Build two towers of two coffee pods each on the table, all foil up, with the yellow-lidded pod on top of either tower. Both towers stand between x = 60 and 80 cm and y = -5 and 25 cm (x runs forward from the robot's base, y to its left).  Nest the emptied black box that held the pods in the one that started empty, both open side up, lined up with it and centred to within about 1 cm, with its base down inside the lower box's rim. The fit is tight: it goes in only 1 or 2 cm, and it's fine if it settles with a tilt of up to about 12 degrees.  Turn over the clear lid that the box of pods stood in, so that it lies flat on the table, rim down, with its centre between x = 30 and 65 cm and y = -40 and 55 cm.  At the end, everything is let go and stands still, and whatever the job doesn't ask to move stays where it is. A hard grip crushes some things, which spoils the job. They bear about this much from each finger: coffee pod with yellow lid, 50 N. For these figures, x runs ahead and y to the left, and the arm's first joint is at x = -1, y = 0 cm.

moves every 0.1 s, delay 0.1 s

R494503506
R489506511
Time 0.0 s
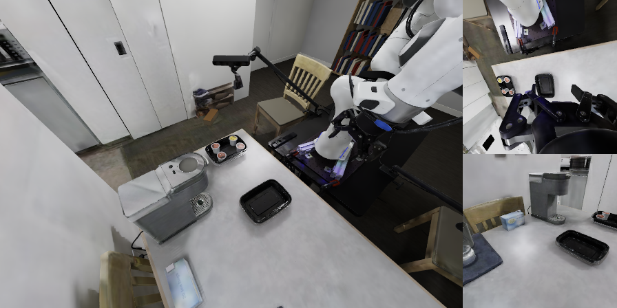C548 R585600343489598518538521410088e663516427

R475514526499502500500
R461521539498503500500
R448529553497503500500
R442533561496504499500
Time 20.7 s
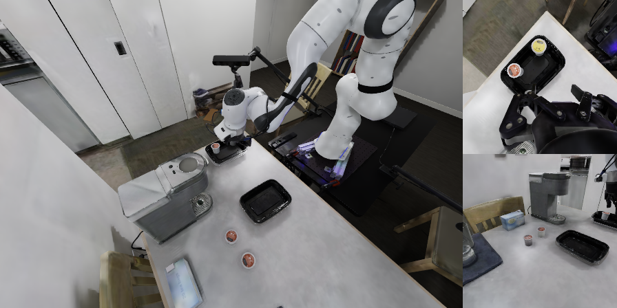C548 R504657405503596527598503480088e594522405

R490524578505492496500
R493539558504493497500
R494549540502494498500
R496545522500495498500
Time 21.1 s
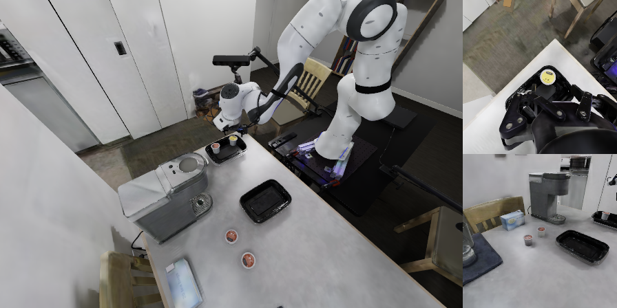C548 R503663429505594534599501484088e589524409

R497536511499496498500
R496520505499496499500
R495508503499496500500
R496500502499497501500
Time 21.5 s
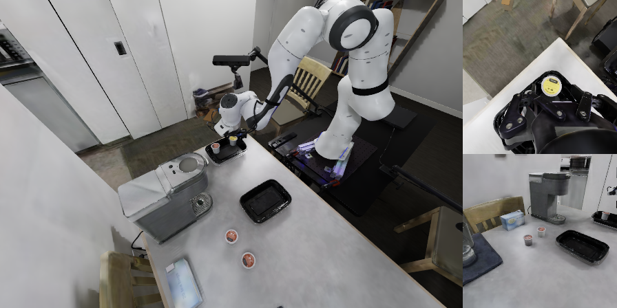C548 R503674433506594534599499485088e582530410

R497498501499497501500
R498498501
hold
hold
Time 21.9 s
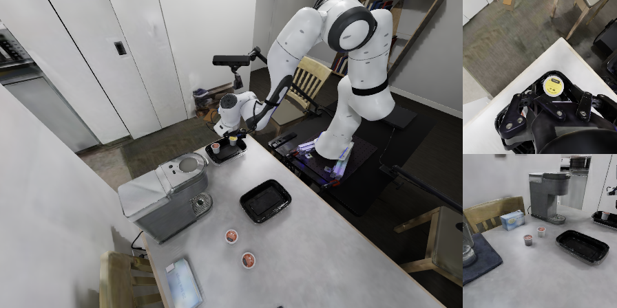C548 R501674433505594535599500486088e581530410

R501499501
R502499501
R503499500
R503499499
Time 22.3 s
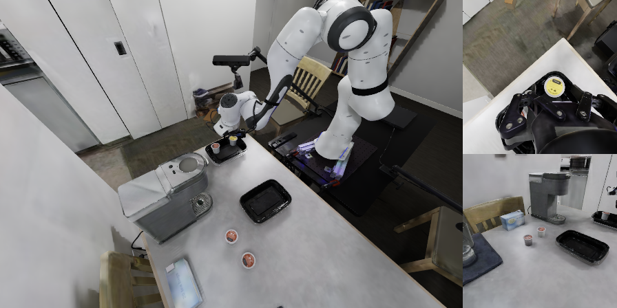C548 R501674434504594534599500488088e581530410

R503499498
R503499498
R503499498500500500460
R503499498500500500460
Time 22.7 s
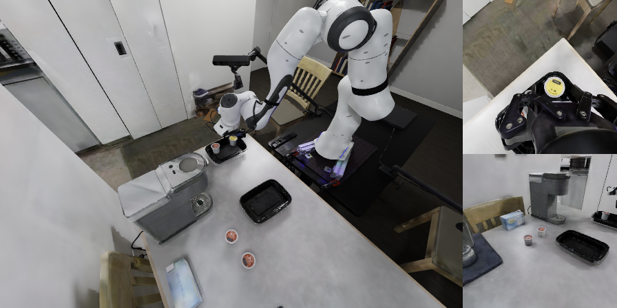C548 R501674434504594534599500488087e581530410

R502499499500500500460
R502498499500500500460
R501498499500500500460
R500499499500500500460
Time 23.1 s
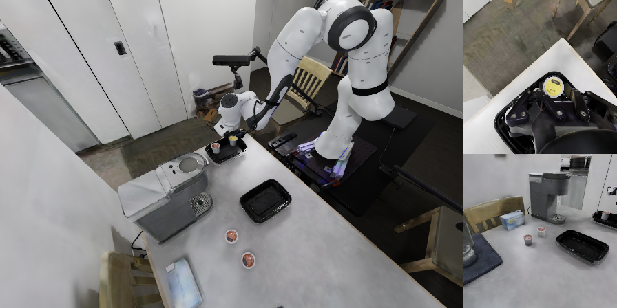C548 R502674434504594534599500488053e582530410

R499491496500500500460
R498483493500500500460
R497462486500500499460
R498444480
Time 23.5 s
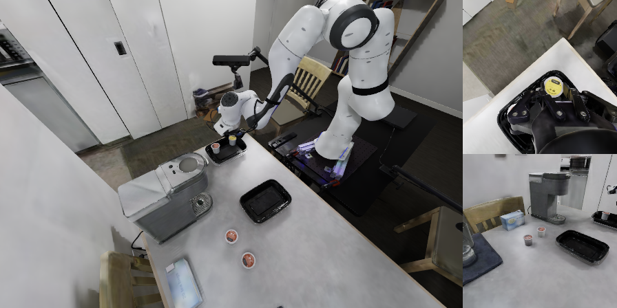C548 R501672433503594534599501489049e584528410

R504435467501498498490
R509433455500497498490
R521453438500495497490
R532474428500494496490
